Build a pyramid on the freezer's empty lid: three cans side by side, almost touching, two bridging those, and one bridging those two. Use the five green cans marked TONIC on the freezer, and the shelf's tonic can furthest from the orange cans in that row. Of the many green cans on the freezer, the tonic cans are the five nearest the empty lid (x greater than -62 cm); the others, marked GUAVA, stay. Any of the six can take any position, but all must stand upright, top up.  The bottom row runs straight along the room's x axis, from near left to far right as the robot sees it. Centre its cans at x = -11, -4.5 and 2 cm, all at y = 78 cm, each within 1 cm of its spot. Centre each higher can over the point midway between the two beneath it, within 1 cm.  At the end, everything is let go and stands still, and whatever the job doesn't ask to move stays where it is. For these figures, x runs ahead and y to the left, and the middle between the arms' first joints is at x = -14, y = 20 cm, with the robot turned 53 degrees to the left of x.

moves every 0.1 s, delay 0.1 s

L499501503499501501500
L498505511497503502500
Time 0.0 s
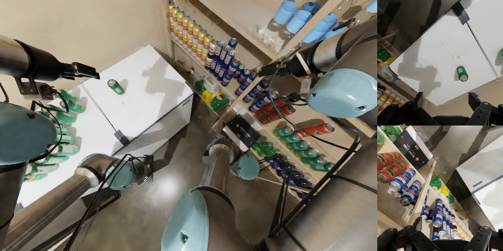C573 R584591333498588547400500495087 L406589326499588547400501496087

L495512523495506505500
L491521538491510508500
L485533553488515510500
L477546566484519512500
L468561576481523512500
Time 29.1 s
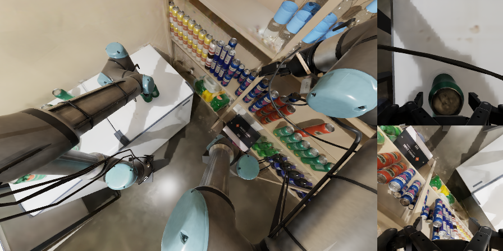C573 R584591333498588547400500495087 L424670361500600500436500577087

L500478501
L500476501
L501475501
L501479501
L501484501
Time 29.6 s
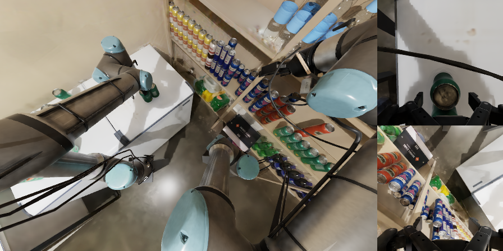C573 R584591333498588547400500495087 L424664361500600500436500577087

L501489501
L500493501
L500496501
L500497501
L500498501
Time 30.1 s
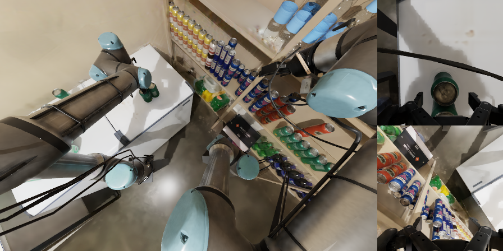C573 R584591333498588547400500495087 L424661361500600500436500577087

hold
hold
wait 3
L495500503
L479497512500497500500
L455495526500494500500
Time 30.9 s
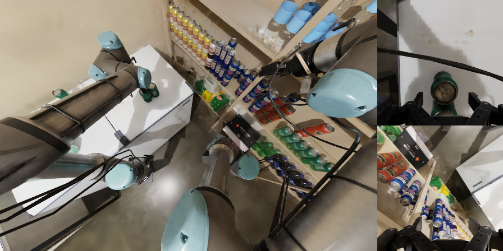C573 R584591333498588547400500495087 L424660361500600500436500577087

L423493539499490500500
L387491548499486500500
L402493540499488500500
L375494539499485500500
L347495533500483500500
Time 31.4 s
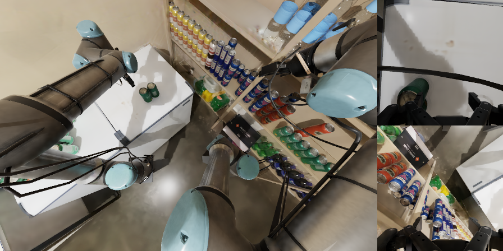C573 R584591333498588547400500495087 L401657373500600500429500570087

L372497523500486500500
L343498514500484500500
L382500506500488500500
L353502495499485500500
L387503492499489500500
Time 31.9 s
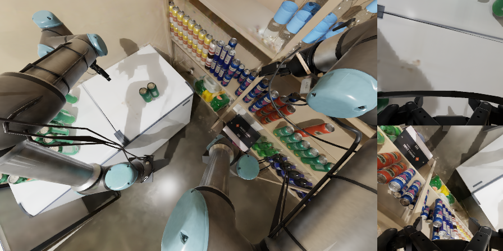C573 R584591333498588547400500495087 L360656380500600500419500558087

L358504479499486500500
L391504480500490500500
L367506466500487500500
L399506471500490500500
L382508457500489500500
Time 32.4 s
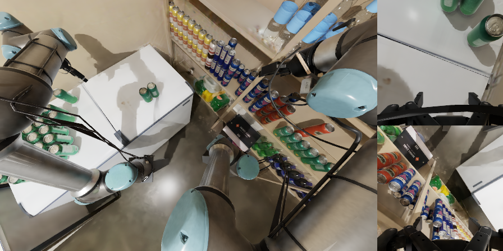C573 R584591333498588547400500495087 L323656376500600500412500547087

L378509448499488499500
L402508456499491499500
L409508454499491499500
L431507462500493500500
L453506472500495500500
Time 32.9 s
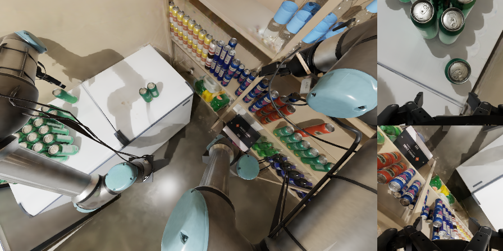C573 R584591333498588547400500495087 L291657363500600500407500538087

L471505482
L485504490
L493504495
L497503498
L499503499
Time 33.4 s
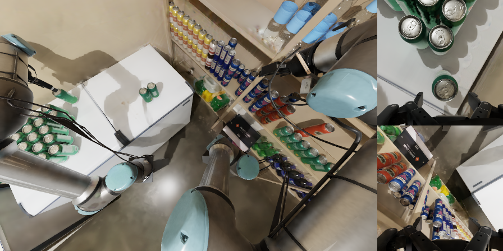C573 R584591333498588547400500495087 L281658358500600500406500534087

L499503500
L500502500
hold
hold
hold
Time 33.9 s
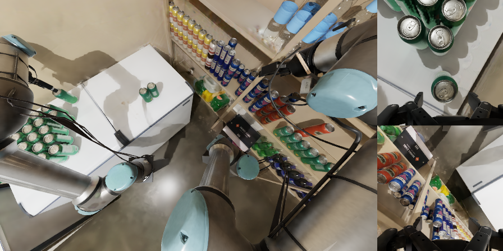C573 R584591333498588547400500495087 L281659358500600500406500534087

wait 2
L500506500500501500500
L500512500
L499516499500502500500
L500521499
L500523499
L500525499
L500526499
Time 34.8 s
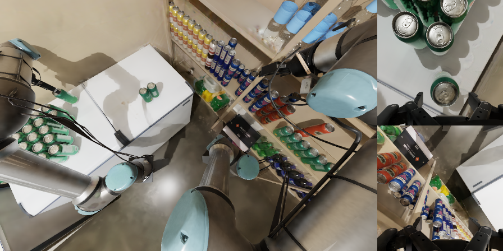C573 R584591333498588547400500495087 L281663358500600500407500536087

L500526499
L500526499
L500525499
L500520499
L500515499
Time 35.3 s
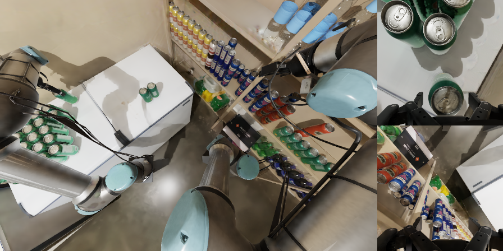C573 R584591333498588547400500495087 L281671358500600500407500536087

L500510500
L500505500
L500502500
L500501499500500500460
L500500499500500500460
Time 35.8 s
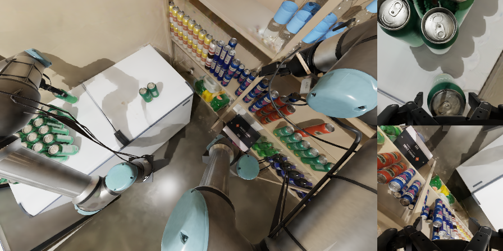C573 R584591333498588547400500495087 L281673358500600500407500536087

L500500499500500500460
hold
L500500500500500500460
L500500500500500500460
L500500500500500500460
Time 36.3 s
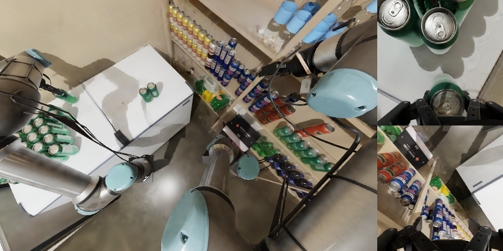C573 R584591333498588547400500495087 L281673358500600500407500536063

L500500500500500500460
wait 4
L500496500
L501492500
L502486500
L504481500
L504475501
L505473502
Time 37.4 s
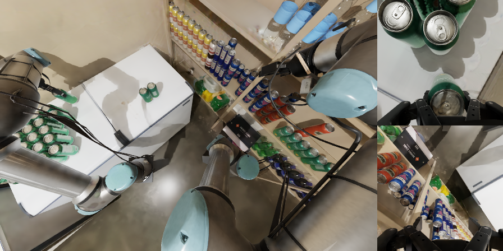C573 R584591333498588547400500495087 L281672357500600499407501536063

L506472502
L506474502
L504480502
L503486502
L501490502
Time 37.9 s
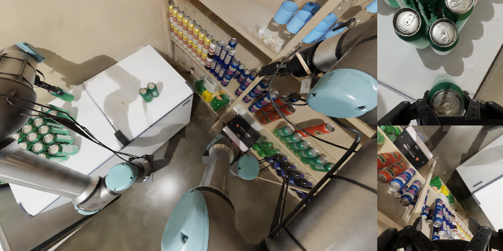C573 R584591333498588547400500495087 L283665357500600499407501536063

L501493502
L500495502
L500495502
L500496502
L500497501
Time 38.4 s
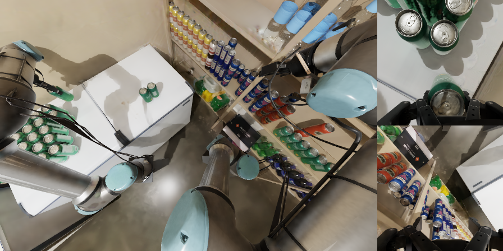C573 R584591333498588547400500495087 L283664357500600500407500536063

L500498501
hold
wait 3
L507501503
L527499512500503500490
L557497524500506500490
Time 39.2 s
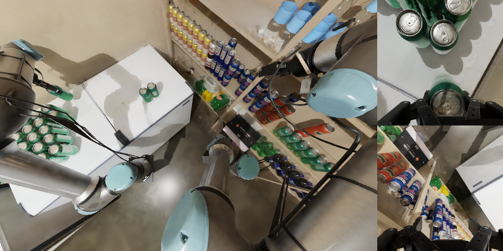C573 R584591333498588547400500495087 L284663358500600500407500536063

L594495535500510500490
L631493541500514500490
L612494533500512500490
L635495529500514500490
L601497518500511500490
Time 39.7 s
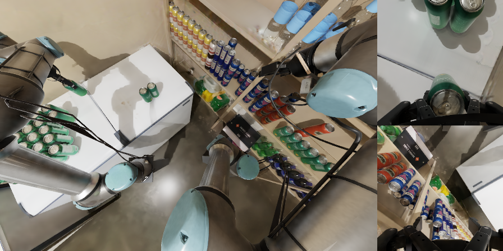C573 R584591333498588547400500495087 L311661368500600500411500545063

L627499512500513500490
L650501501500516500490
L624502498500513500490
L641505485500516500490
L602505485500512500490
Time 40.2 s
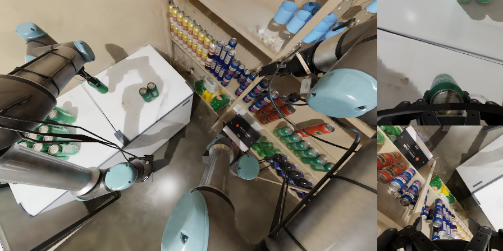C573 R584591333498588547400500495087 L349660371500600500418500557063

L616508473499514500490
L622511461499515500490
L598510466499512500490
L598512457500513500490
L589513454500513500490
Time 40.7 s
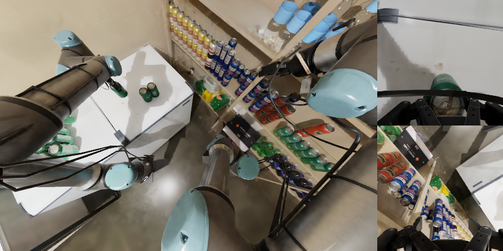C573 R584591333498588547400500495087 L384662363500600500427500568063

L579514453500512500490
L562512460500510500490
L541509471500506500490
L524506482500504500490
L512504490
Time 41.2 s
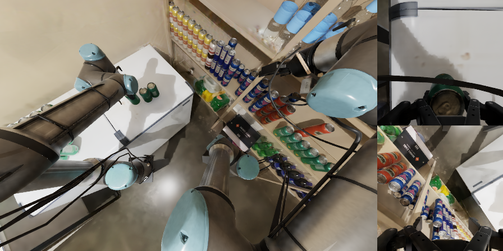C573 R584591333498588547400500495087 L405665351500600500435500576063

L506503495
L502502497
L501502498
L500502499
hold
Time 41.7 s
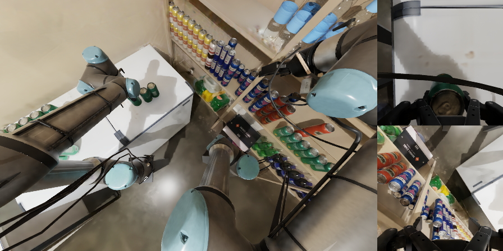C573 R584591333498588547400500495087 L408666349500600500436500577063

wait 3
L504504501
L508509503
L511513504
L513515504
L511515503
L508514502
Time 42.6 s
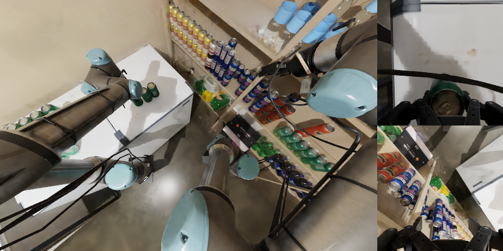C573 R584591333498588547400500495087 L410669350500600500436500577063

L505512501
L502510501
L501507500500500500524
L501505500500500500524
L501503500500500500524
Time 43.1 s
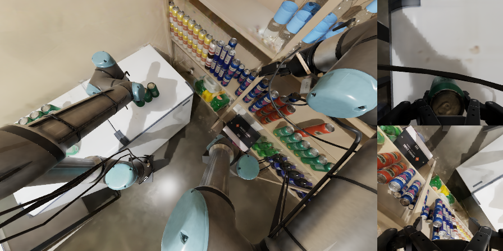C573 R584591333498588547400500495087 L411672350500600500436500577063

L501502500500500500524
L500501500500500500524
L500501500499500500509
hold
hold
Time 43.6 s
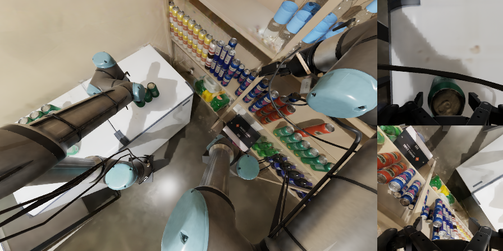C573 R584591333498588547400500495087 L411673350500600500436500577087

hold
hold
hold
hold
hold
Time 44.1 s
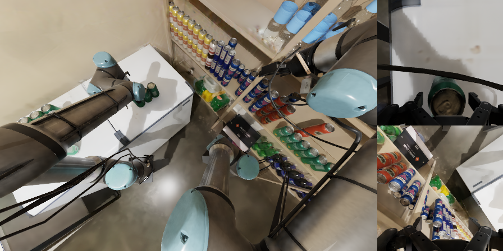C573 R584591333498588547400500495087 L411673351500600499436500577087

L500494500
L500488499
L500482499
L500477500
L500480500
L500479500
L500479500
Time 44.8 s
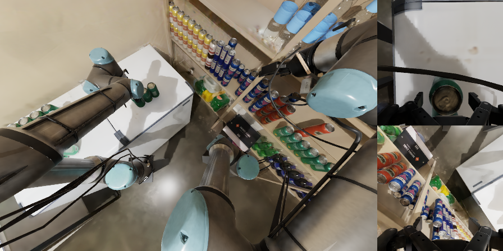C573 R584591333498588547400500495087 L411668350500600499436501577087

L500477500
L500476500
L500480500
L500485500
L500491500
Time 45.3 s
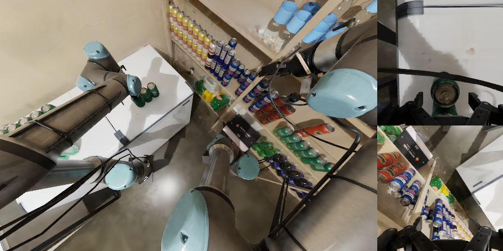C573 R584591333498588547400500495087 L411662350500600499436501577087

L500494500
L500497500
L500498500
hold
hold
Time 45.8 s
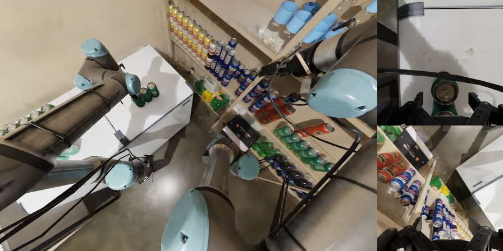C573 R584591333498588547400500495087 L411660350500600499436501577087

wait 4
L497500501500498500500
L489500503500493500500
L476499506500485500500
L459498509500475500500
L441497511500465500500
L422497512500455500500
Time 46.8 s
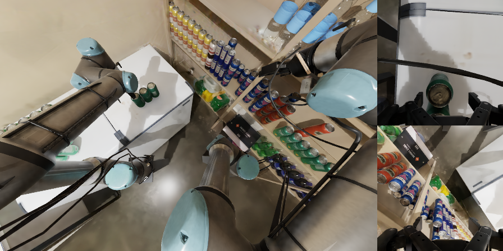C573 R584591333498588547400500495087 L406659352500600500428500570087

L405496510500446500500
L389496506500439500500
L375497499500433500500
L364497490500428500500
L393499489500444500500
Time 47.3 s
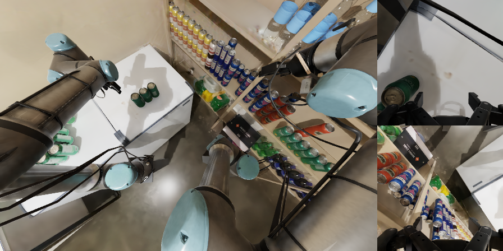C573 R584591333498588547400500495087 L377658355500600500402500521087

L388499480500441500500
L383500471500439500500
L371501460500433499500
L396501465499447499500
L393502456499445499500
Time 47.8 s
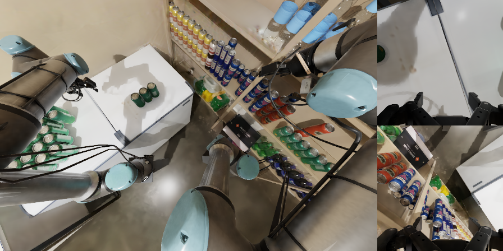C573 R584591333498588547400500495087 L342657349500600500410500457087

L394502449499444499500
L390503439500441500500
L391504433500441500500
L399504431500444500500
L412504434500451500500
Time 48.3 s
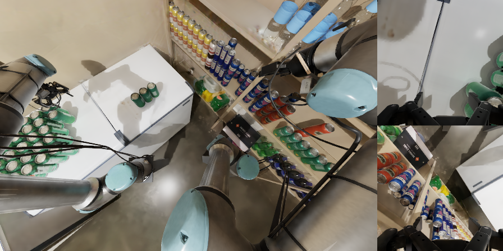C573 R584591333498588547400500495087 L309658334500600500449500414087

L429504443500460500500
L449504457500471500500
L468503471499481500500
L482503483499489499500
L491502491499494499500
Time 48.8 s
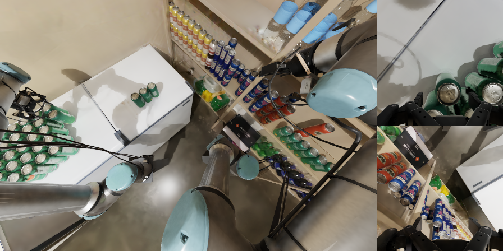C573 R584591333498588547400500495087 L289658319500600501486500401087

L495502496
L498502498
L499502499
hold
hold
